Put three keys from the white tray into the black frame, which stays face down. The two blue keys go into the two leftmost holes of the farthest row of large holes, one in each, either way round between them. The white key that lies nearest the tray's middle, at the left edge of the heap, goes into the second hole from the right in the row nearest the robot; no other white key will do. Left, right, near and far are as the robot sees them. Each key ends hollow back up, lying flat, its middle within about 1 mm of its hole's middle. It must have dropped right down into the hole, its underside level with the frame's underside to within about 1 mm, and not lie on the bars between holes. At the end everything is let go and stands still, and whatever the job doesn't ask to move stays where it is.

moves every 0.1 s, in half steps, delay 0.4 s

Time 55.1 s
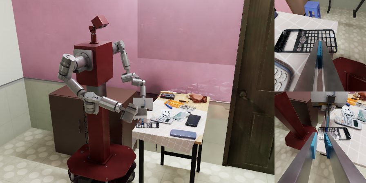C520 R502692636506561579600496495015e436640592 L512710659497566425400501504000e492663777

hold
hold
hold
L500500500
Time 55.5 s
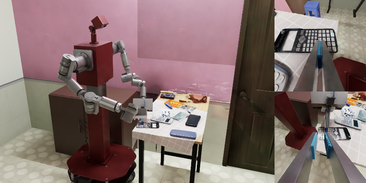C520 R502692636506561579600496495015e436640592 L512711659497566425400501504000e492663777

L499502498
L499504498
L498504501
hold
L500504500
L500506500
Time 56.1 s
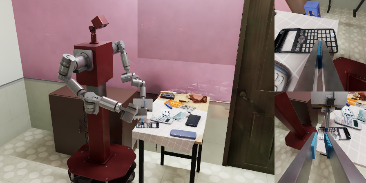C520 R502692636506561579600496495015e436640592 L512711659497566425400501504000e492663777

hold
L500504500
L500504500
hold
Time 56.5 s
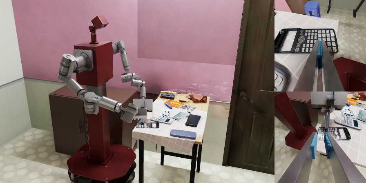C520 R502692636506561579600496495015e436640592 L512712658498566425400501504000e492663777

hold
hold
hold
L500500500
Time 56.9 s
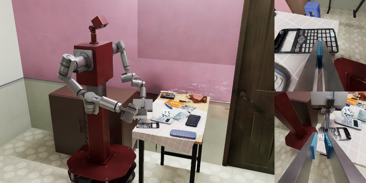C520 R502692636506561579600496495015e436640592 L512712658498566425400501504000e492663777

L500496500
L502494499
L502492499
L502490499
L502488499
L501484504500500500524
L502482510500500500524
L501482515500498500509
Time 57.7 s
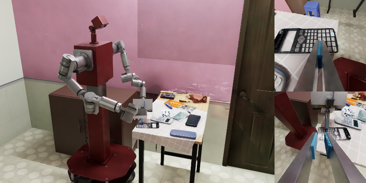C520 R502692636506561579600496495015e436640592 L511712658497566425400501504000e492663777

L502480516
L502484512
L501494504
hold
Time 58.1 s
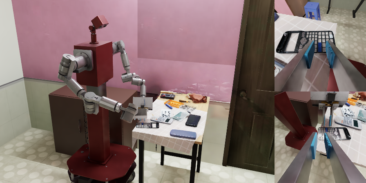C520 R502692636506561579600496495015e436640592 L512708659497566425400501504024e493663778

hold
hold
L504490505e508496505
L513466523e526492525
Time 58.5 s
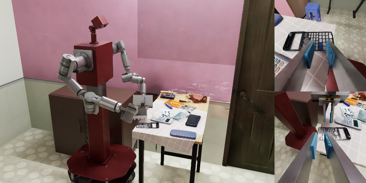C520 R502692636506561579600496495015e436640592 L512705661498566425400501504024e494664780

L516442543e545488548
L510430558e554482561
L500434566e554478568
L493446564e546478562
L493468545e528484541
L498490518e511492513
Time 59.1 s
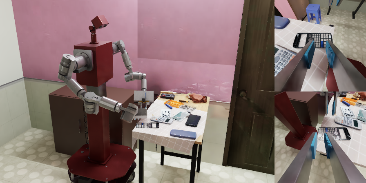C520 R502692636506561579600496495015e436640592 L514696668498566425400501503024e500662786

hold
hold
hold
hold
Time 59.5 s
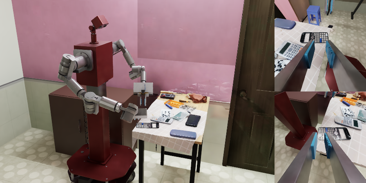C520 R502692636506561579600496495015e436640592 L513687679498566425400501504024e508658796

hold
hold
hold
hold
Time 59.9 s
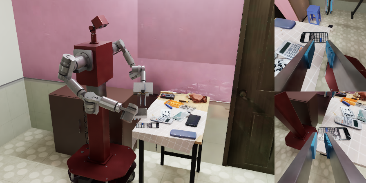C520 R502692636506561579600496495015e436640592 L513687679498566425400501504024e508658797

hold
hold
hold
hold
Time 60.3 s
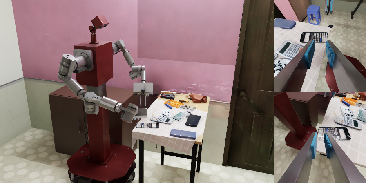C520 R502692636506561579600496495015e436640592 L513687679498566425400501504024e508658797

hold
hold
hold
hold
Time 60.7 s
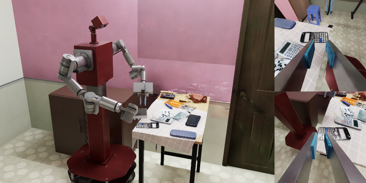C520 R502692636506561579600496495015e436640592 L513687679498566425400501504024e508658797

done
